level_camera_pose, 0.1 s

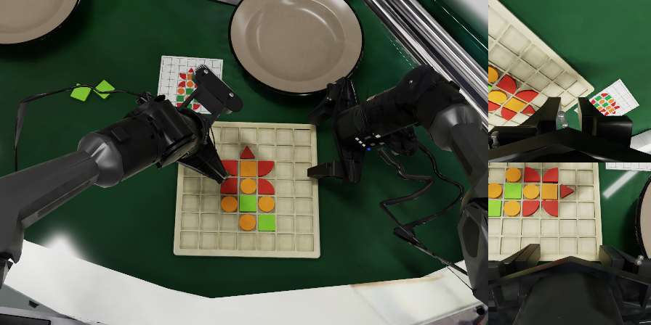R 156 824 354, -51 86 5, 2 -4 100, 76. L -40 796 345, 12 93 35, -72 -16 67, 19. Camera 865, 5 93 36, 100 -5 0
R539706339449586505502496600076 L490699336512593535428484567019

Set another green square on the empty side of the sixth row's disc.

R539705339449586505502495600076 L488697338511593535427484566019
